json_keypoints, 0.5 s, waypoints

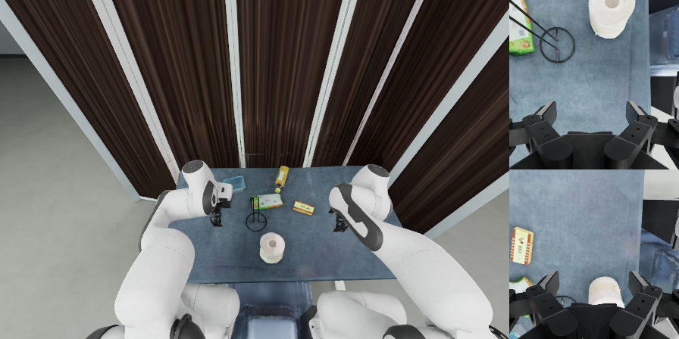R 337 -249 285, -2 18 -98, -100 3 3, 81. L 338 229 292, 3 -18 -98, -100 -1 -3, 82. Camera -128 72 1120, 67 2 -75, 4 -100 0
{"right": {"points": [339.0, -269.9, 403.1, 387.2, -250.3, 283.7, 286.2, -247.2, 286.2]}, "left": {"points": [334.6, 249.9, 410.3, 287.2, 228.2, 290.8, 388.9, 229.4, 293.6]}}

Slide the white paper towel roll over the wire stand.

{"right": {"points": [353.2, -272.0, 328.6, 368.0, -214.5, 223.0, 335.0, -214.3, 223.6]}, "left": {"points": [338.2, 248.6, 327.8, 323.2, 190.3, 222.5, 358.8, 190.9, 223.1]}}
